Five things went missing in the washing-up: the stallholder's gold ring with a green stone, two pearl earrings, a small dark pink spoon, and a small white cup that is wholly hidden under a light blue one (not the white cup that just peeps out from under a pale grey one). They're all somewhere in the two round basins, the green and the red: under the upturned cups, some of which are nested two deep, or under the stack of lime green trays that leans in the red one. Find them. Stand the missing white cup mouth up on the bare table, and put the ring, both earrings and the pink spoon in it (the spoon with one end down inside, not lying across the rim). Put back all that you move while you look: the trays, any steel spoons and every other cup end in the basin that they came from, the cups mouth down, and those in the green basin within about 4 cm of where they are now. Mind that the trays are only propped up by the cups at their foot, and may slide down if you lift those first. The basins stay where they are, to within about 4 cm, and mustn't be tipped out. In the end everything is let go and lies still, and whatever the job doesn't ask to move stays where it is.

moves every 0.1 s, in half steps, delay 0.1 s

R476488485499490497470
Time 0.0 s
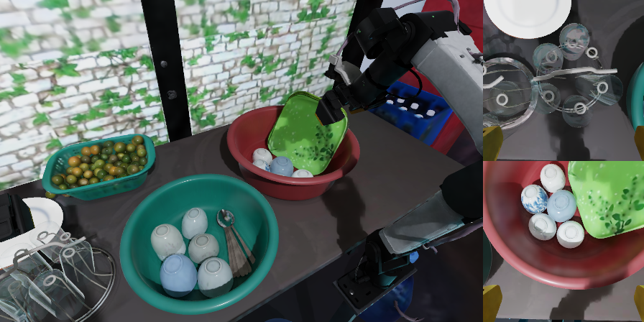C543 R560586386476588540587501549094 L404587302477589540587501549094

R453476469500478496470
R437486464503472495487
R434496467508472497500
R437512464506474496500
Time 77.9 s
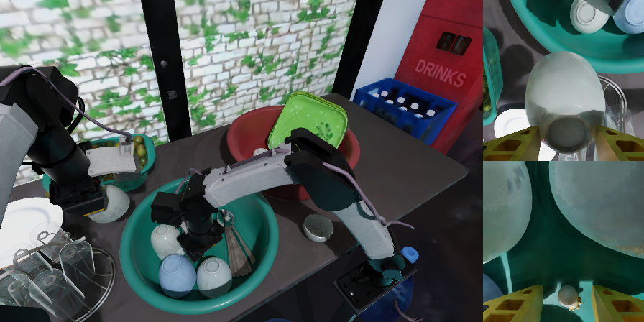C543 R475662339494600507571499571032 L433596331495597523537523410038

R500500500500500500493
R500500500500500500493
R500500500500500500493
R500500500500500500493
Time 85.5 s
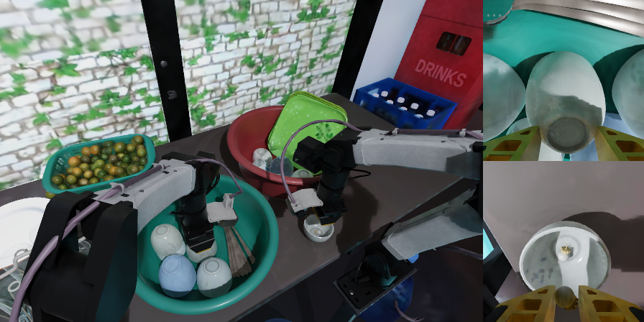C543 R554646351501600499481501598015 L475649338499600499538500407037

hold
hold
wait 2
R500518500
R498530499
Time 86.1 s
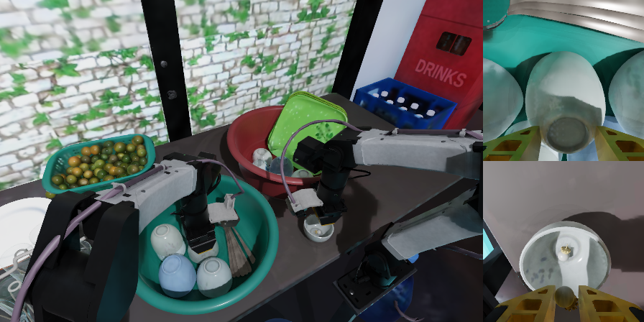C543 R554646351501600499481501598015 L476649338499600499538499408037

R502538496
R503536495
R503532495495500496500
R503528493495500496500
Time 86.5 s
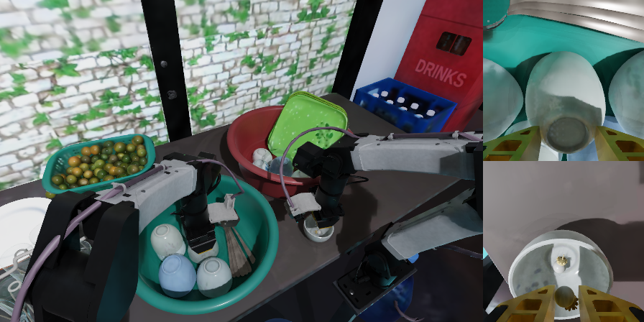C543 R554650352500600501481499598015 L476649338499600499538499408037

R503526495
R503526495
R503526495
R503524493
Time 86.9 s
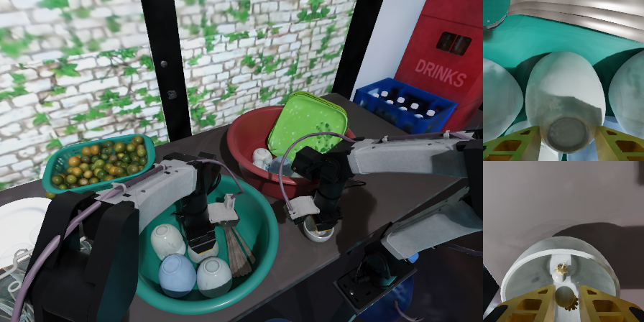C543 R553654352500600500481500598015 L476649338499600499538499408037

R503516495
R503512495
R502508496
R502508496
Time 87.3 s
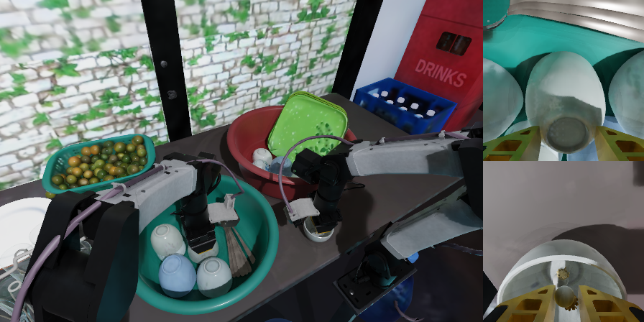C543 R554655352500600500481500598015 L476649338499600499538499408037

R502508496
R502508496
R502508496
R502504496
hold
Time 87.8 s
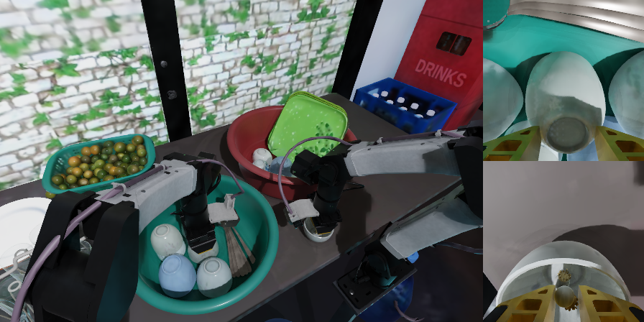C543 R554656351501600499481501598015 L476649338499600499538499408037

hold
hold
R500500500500498500514 L500500500500500500523
R500500500500498500508 L500500500500500500523
L500500500500500500519
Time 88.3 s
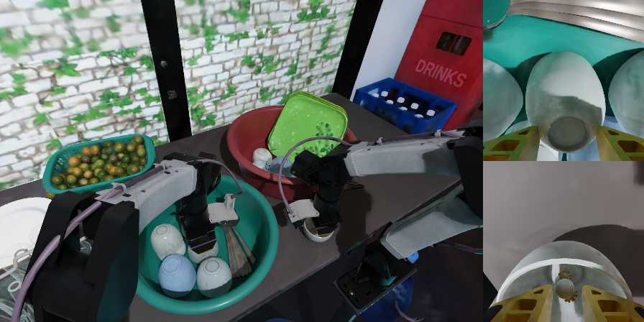C543 R554656351501600499481501598022 L476649338499600499538499407049

hold
hold
hold
hold
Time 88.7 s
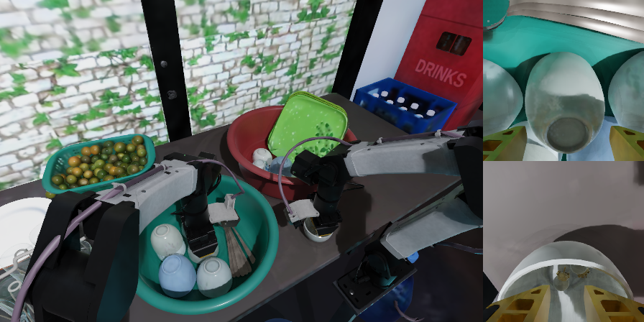C543 R554656351501600499481502598023 L476649338499600499538499407059

R500464500 L502480510504500500500
R500428500 L504458520507500499500
R491392509505500503500 L504444520508500497500
R477376525513500510500 L502442514507500499500
R479374521513500510500 L493460521509476495500
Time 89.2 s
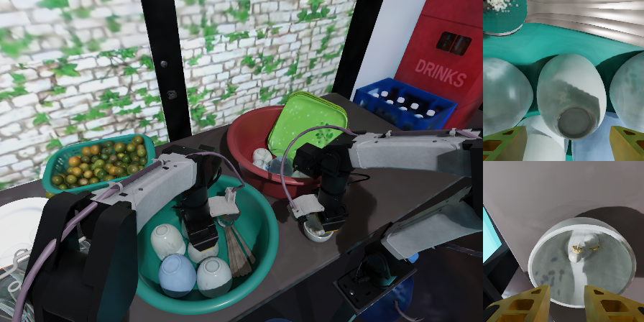C543 R556649349506600494482507598023 L477645340500600500538500407059

R483378517509500509500 L487472538512454492500
R484414515509500509500 L480480544513436491500
R484450515509500509500 L475484550514426489500
R492474507506500505500 L469490552514420489500
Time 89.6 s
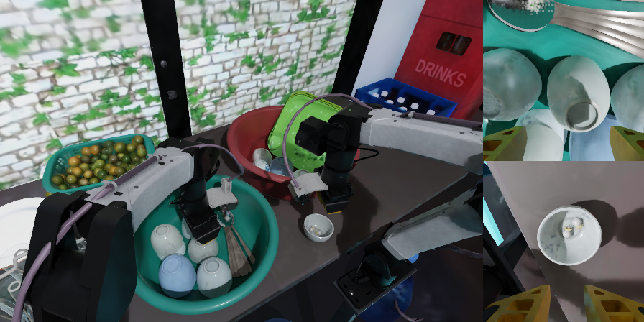C543 R555632351503600497481504598023 L476641343502600504554502416059

R493478506506500505500 L471494553512418488500
R493478506506500505500 L471496553510418487500
R493478506506500505500 L471498553510418487500
R493482506505500504500 L468496554513418486500
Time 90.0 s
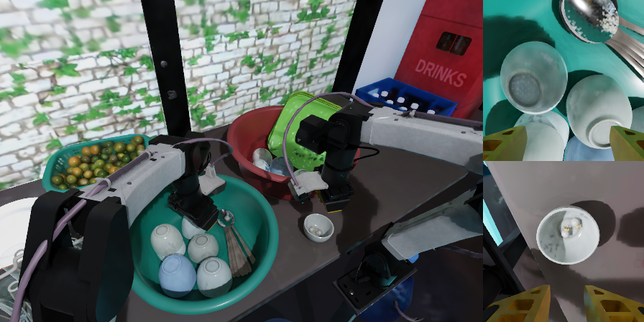C543 R554631351503600498481503598023 L472641350503599511582503443059

R496488503 L467496553512416488500
R499496502 L473494538509438491500
R500498500 L479494526506462496500
L483494517505480498500
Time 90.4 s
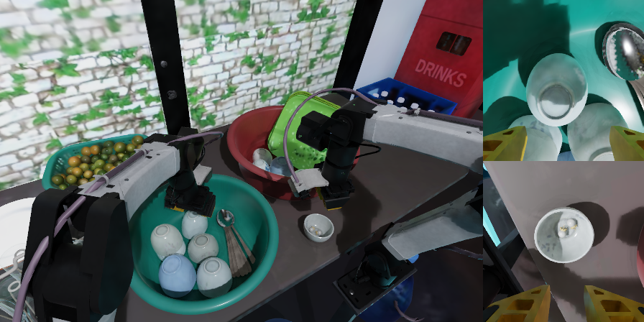C543 R554629352501600499481501598023 L470641355504599516597500474059

L483494517506488501500
L483494517506492501500
L482494514504492502500
L486496511504494502500
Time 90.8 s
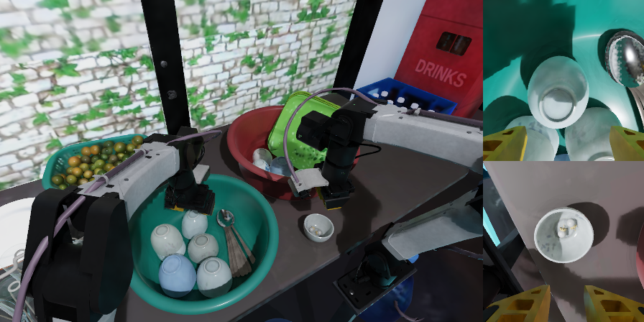C543 R554629352501600499481501598023 L470641356504598517598500479059

L490496507
L495500502
hold
hold
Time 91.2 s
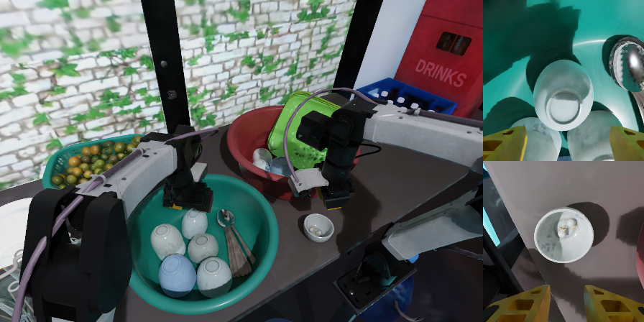C543 R554629352501600499481501598023 L468640357504598519598499481059

hold
hold
hold
L499514502
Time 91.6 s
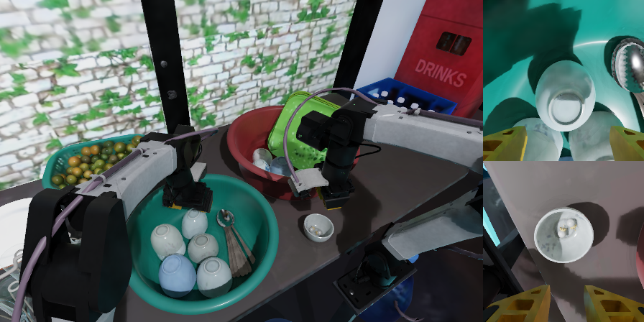C543 R554629352501600499481501598023 L468640358504598519598500481059

L500524504
L499534502
L499542493493502501500
L498544490490502502500
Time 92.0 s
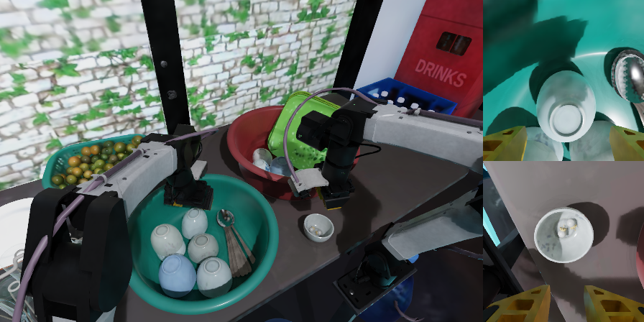C543 R554629352501600499481501598023 L468641360504597522598500481059

L498538490493502501500
L499536493493502501500
L500536491493502501500
L500534491493502501500
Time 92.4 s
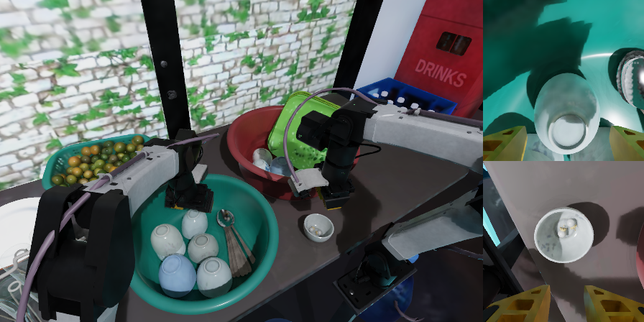C543 R554629352501600499481501598023 L468645361504598522598500482059

L499528488493502501500
L499522488493502501500
L499520488493502501500
L499520488495502502500
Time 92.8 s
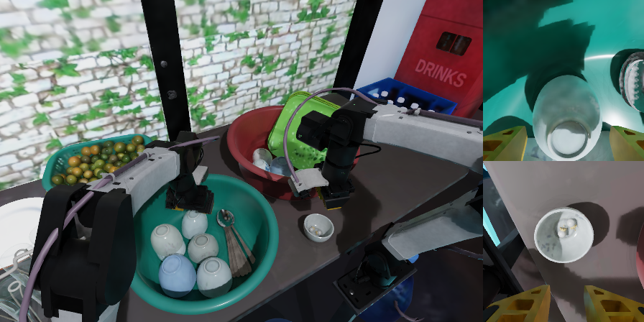C543 R554629352501600499481501598023 L468646361504598521598500482059

L499518488
L501510494
hold
hold
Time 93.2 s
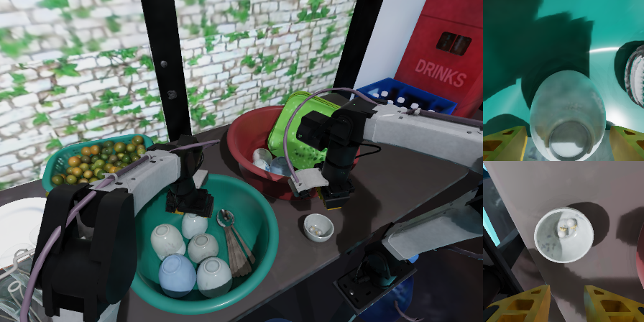C543 R554629352501600499481501598023 L468649360503598519598500481059

hold
L502500501500500500460
L502500501500500500460
L500500500500500500463
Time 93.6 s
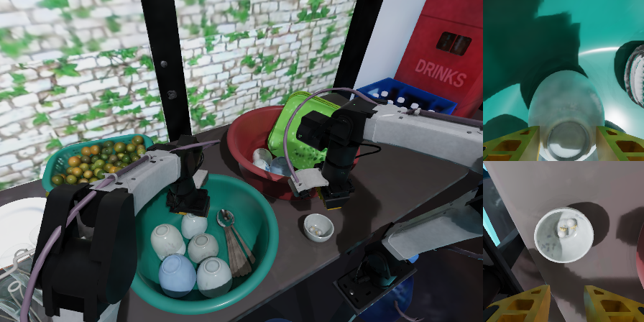C543 R554629352501600499481501598023 L468649360503598519598500481038

L500500500500500500463
L500500500500500500463
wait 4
L503482508503500499490
L503464517507500499490
L503434517507500499490
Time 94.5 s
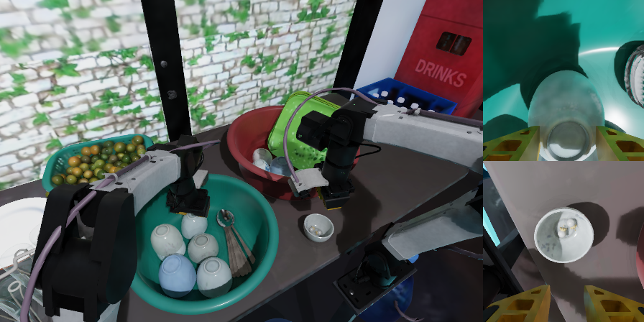C543 R554629352501600499481501598023 L468649360503598519598500481037

L504406515507500499490
L505374518510500498490
L505358518512500497490
L502382501508500497490
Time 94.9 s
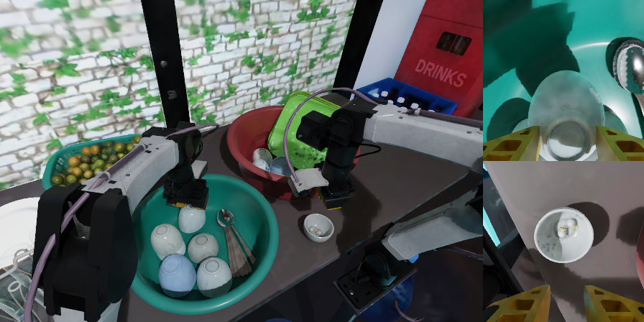C543 R554629352501600499481501598023 L468640359502599516598501481037

L499420484501500498490
L496448470496500500490
L499456484
L500454491505500498490
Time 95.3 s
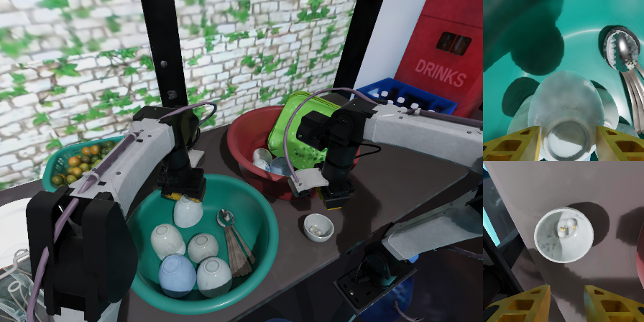C543 R554629352501600499481501598023 L467628356502599512598500481037

L500450487503500499490
L499448484
L500450491505500498490
L501452489
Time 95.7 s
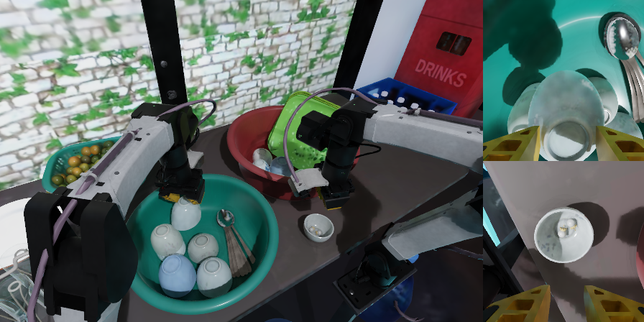C543 R554629352501600499481501598023 L467626353501600508598500481037

L501450489505500498490
L499450488505500498490
L500450491508500497490
L501456498510500498490
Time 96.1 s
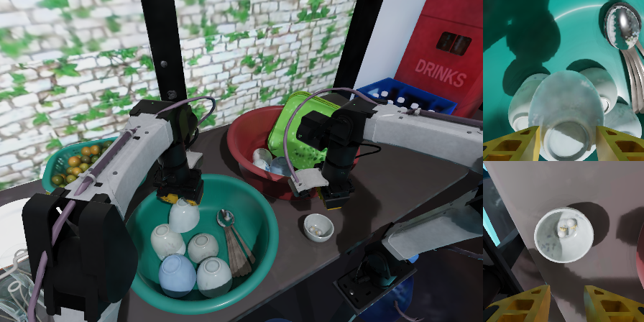C543 R554629352501600499481501598023 L466625350500600504598500481037

L501458498510500498490
L501458498510500498490
L502458501511500496490
L502458501511500496490
L502458501511500496490
L502462501510500498490
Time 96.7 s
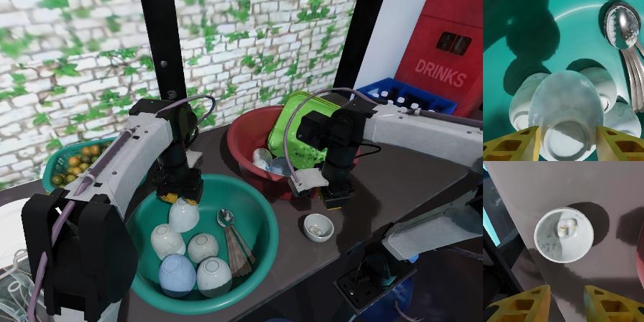C543 R554629352501600499481501598023 L466624350500600505598501481037

L503468499508500497490
L501476498505500498490
L501488498
hold
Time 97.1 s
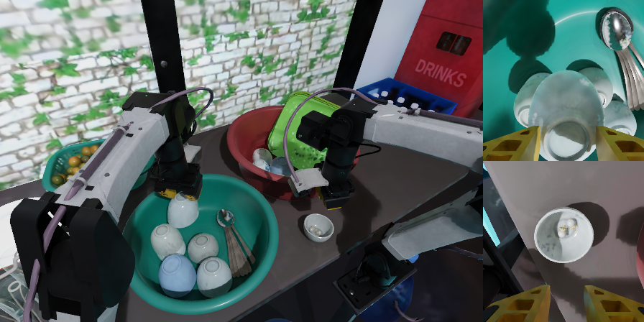C543 R554629352501600499481501598023 L466620350501600508598501481037

hold
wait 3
L504516529507500499490
L510530555517500497490
L512542574521500497490
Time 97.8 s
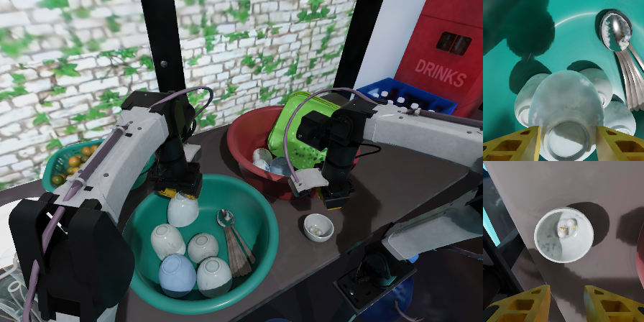C543 R554629352501600499481501598023 L467619352502599512598501481037

L507576541507500499490
L501610512493500501490
L497624492486500502490
L498594490488500501490
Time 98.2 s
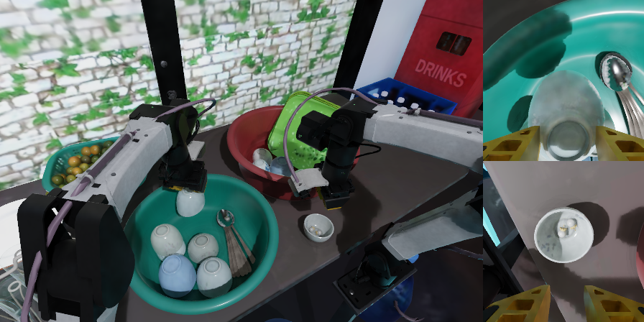C543 R554629352501600499481501598023 L468627361504597523598501481037

L498580490491500500490
L499572493493500501490
L498570490493500501490
L499564488493500501490
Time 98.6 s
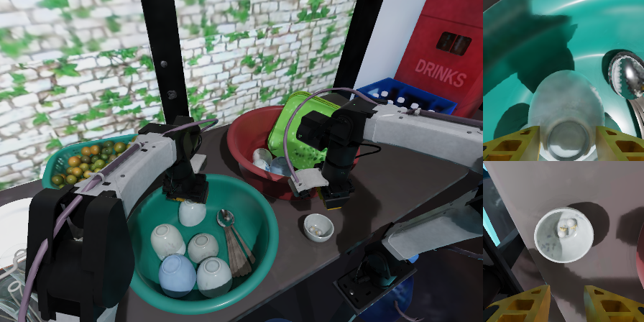C543 R554629352501600499481501598023 L468636361503598522598501481037

L499552488493500501490
L499546488493500501490
L500544491493500501490
L500548491493500501490
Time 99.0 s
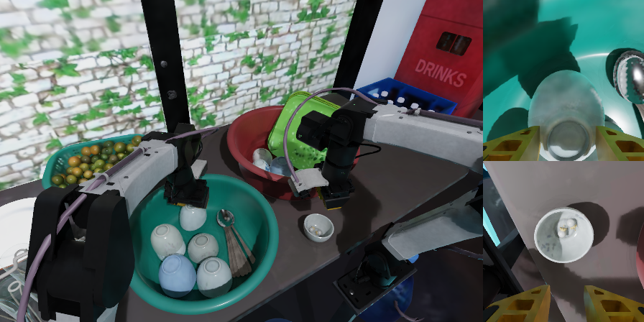C543 R554629352501600499481501598023 L468641361503598522598501481037

L500550491493500501490
L499548488493500501490
L499548488491500500490
L499550488491500500490
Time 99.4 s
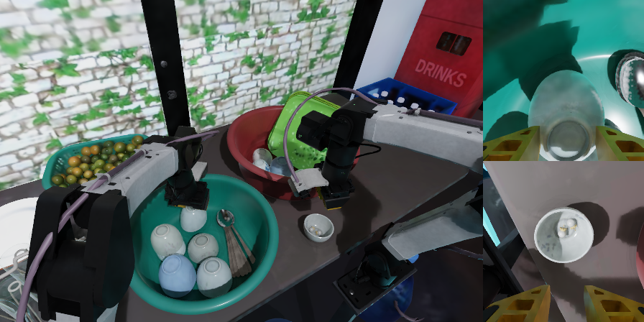C543 R554629352501600499481501598023 L468642361503597522598501481037

L498546490493500501490
L499544488491500500490
L500542487490500502490
L499540488491500500490
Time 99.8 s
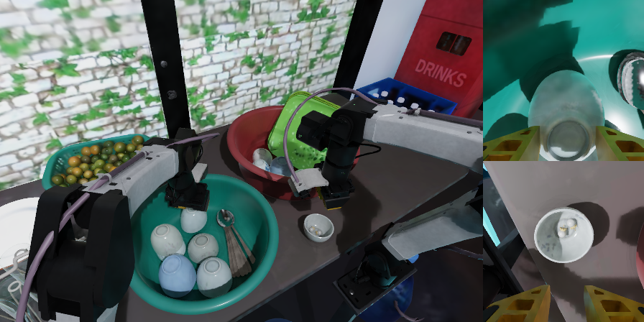C543 R554629352501600499481501598023 L468644361503597522598501481037

L499540488491500500490
L499540488491500500490
L500534491491500500490
L501528494493500501490
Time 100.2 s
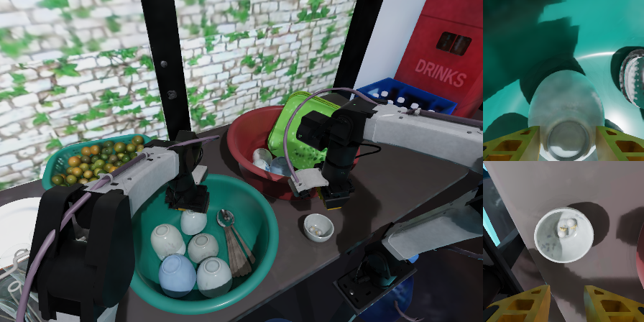C543 R554629352501600499481501598023 L468646360503598521598501481037

L500516496
L501506498
hold
hold
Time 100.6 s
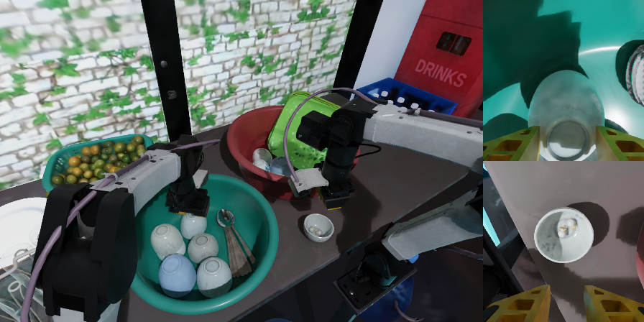C543 R554629352501600499481501598023 L468648359503598518598501481037

R500500500500500500540 L502500501500500500518
R500500500500500500540 L502500501500500500518
R500500500500500500534 L502500501500500500515
R500500500500500500516
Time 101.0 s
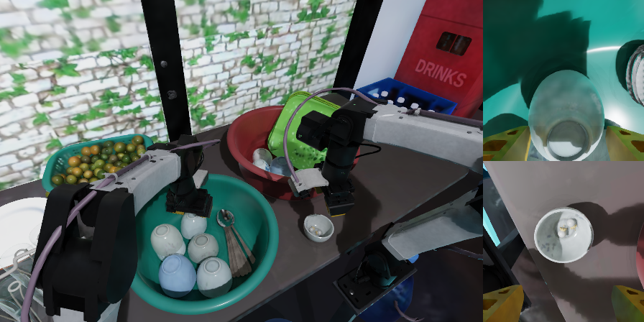C543 R554629352501600499481501598066 L468648359503598518598501481053

R500500500500500500507
hold
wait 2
R500452500 L500478509504500500500
R500404500 L501458516507500499500
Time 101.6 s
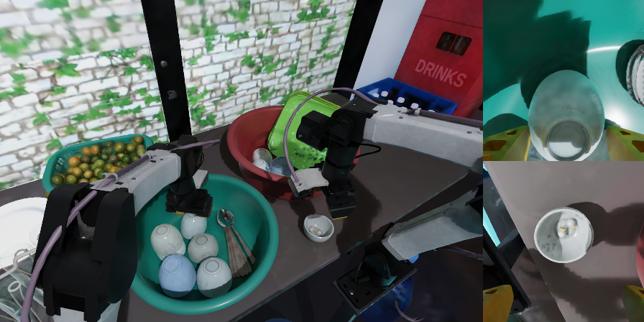C543 R554628351502600498481502598077 L468649359503598518598501481053

R491370509520500518500 L501442516507500499500
R487368514535500534500 L501436512507500499500
R507394543527512541500 L499408506507496494500
R525418574513522543500 L496376503509492491500
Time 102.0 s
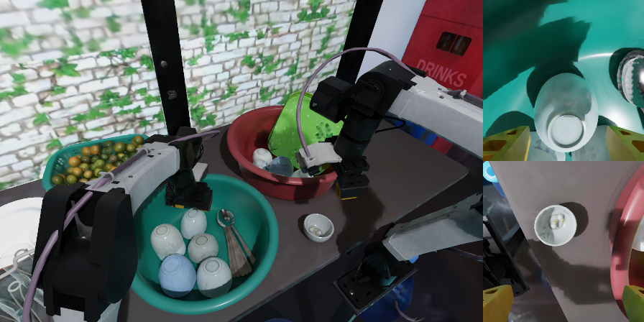C543 R554607353490599510484488598077 L468642361503598519598501481053

R536464603490526541500 L487376509523476473500
R532490612476522546500 L476392509535462459500
R527500618476520557500 L467412496538452447500
R522502623480520566500 L467428480532450440500
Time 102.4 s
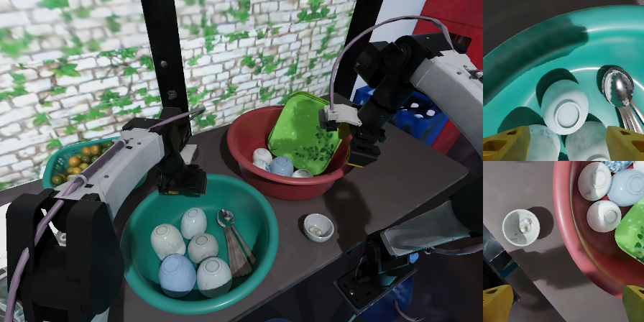C543 R563600371474596513512490599077 L465628364512594532599490492053

R521490625489524572500 L471434473530454437500
R521486631491530575500 L474436470527458433500
R523486634489536576500 L470428469529462428500
R527486636489540576500 L470420466529464423500
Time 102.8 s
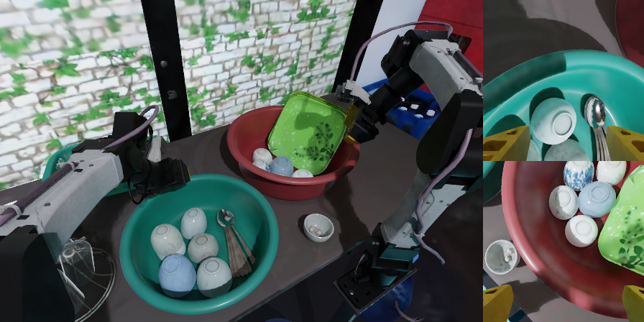C543 R571600392448584511532507594077 L458620363527579556591461511053

R531484638491544577500 L468414461531472419500
R534482640494548579500 L468412459532478418500
R538480641496552580500 L466414454531488415500
R540478638493552581500 L466418449529496414500
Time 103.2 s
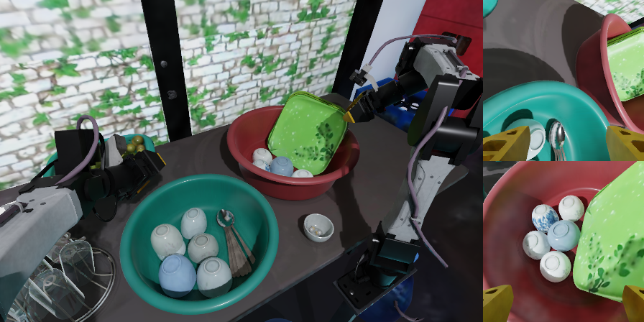C543 R578601415427563524548523584077 L448608361539549578568428512053

R541478634487552584500 L467428443527510413500
R543478630481552588500 L469438439526524415500
R538518599471544586500 L470480427516544424500
R528572564453532586500 L473530421501562432500
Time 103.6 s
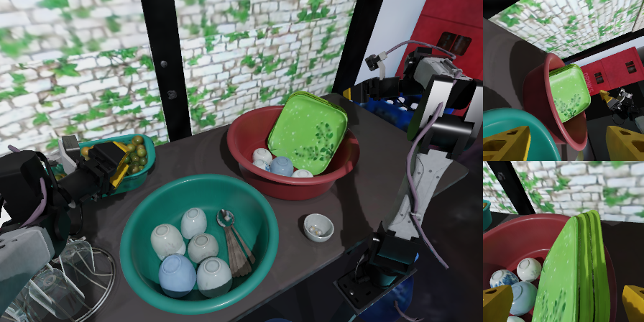C543 R587596443422533553561525575077 L437592357550506586539410483053

R512576521444518569500 L490564440476554447500
R506560496445508552500 L510568460453540454500
R505540489462502533500 L519526474464522472500
R506528492480500519500 L515502483484512488500
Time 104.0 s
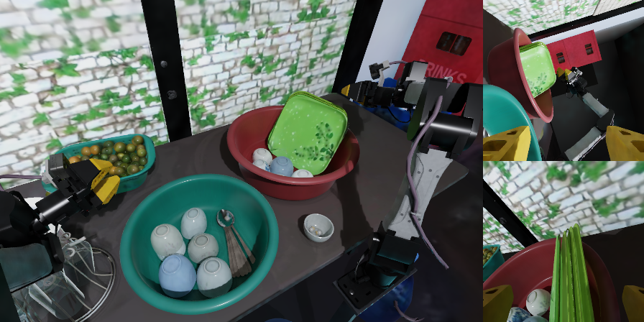C543 R589602449421519558559551563077 L433598351567491574515404475053

R508530493485500513500 L508502488490506493500
R508530493489498508500 L504498491495502496500
R507526494493498506500 L503498493
R504520497 L500494496
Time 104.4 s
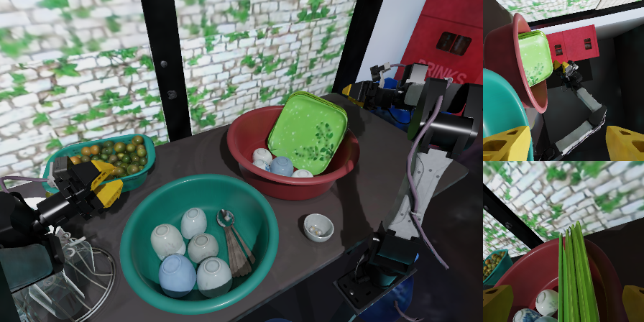C543 R590603448420518557555559559077 L435599349570493571508402483053

R501512498 L500492496
R501504498 L499490497
L499492497
L498494499
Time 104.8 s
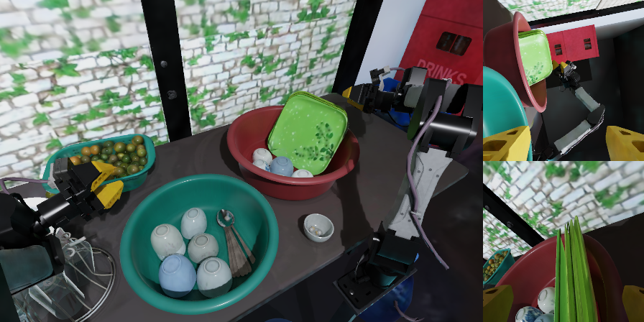C543 R590605448419518556553561558077 L435599348570493571508402483053

L498496499
hold
hold
hold
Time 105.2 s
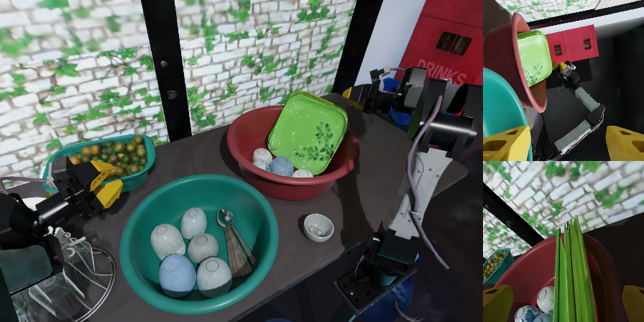C543 R590605448419518556554561558077 L435598348570493571508402482053

hold
hold
R482516501 L499500502500500500528
R467534500 L499500502500500500528
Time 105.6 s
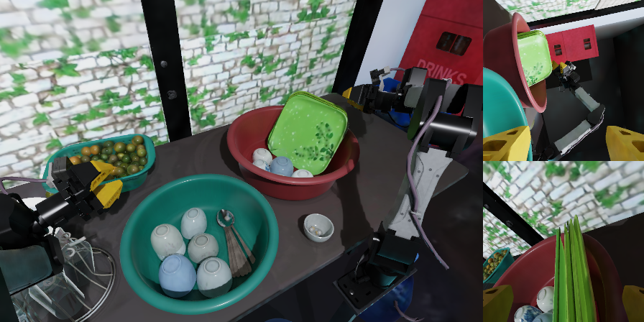C543 R590605448419518556554561559077 L435598348570493571508402482053

R468534498 L499500502500500500513
R465530490493502501500
R468524487
R470522484
